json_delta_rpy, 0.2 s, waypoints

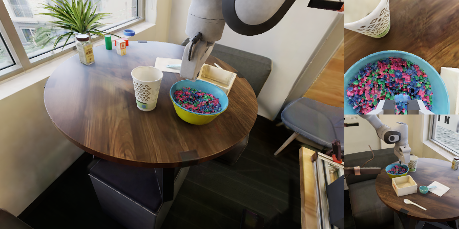R 596 56 121, -1 -1 -100, 14 -99 1, 11. Camera 450 505 373, 30 -69 -66, -86 -49 12

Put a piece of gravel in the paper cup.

{"arm": {"position": {"x": -1.3, "y": -1.6, "z": -1.0}, "rotation": {"roll": 0.2, "pitch": 0.1, "yaw": 0.4}, "grip": 0.10}}
